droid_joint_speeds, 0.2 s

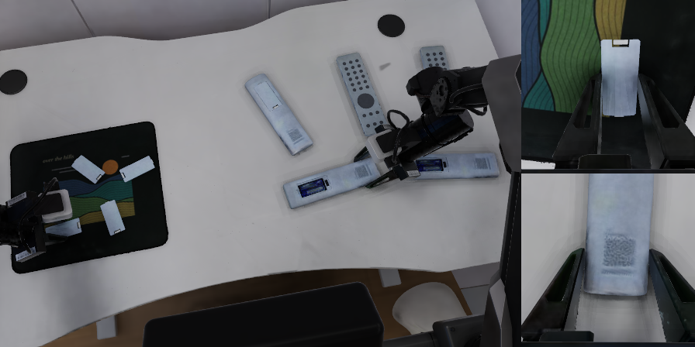R joints -3 133 -76 37 38 -108, 334 -237 13, -13 63 -76, 98 21 0, 50. L joints 11 121 -55 18 -22 92, 310 331 15, 6 -34 -94, -99 -16 -1, 27. Camera 102 -1 778, 32 -5 -95, -15 -99 0

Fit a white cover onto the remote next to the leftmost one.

[0.00, -0.08, -0.05, 0.13, 0.01, 0.00, 0.62, 0.00, -0.07, -0.04, 0.11, 0.00, 0.00, 0.78]
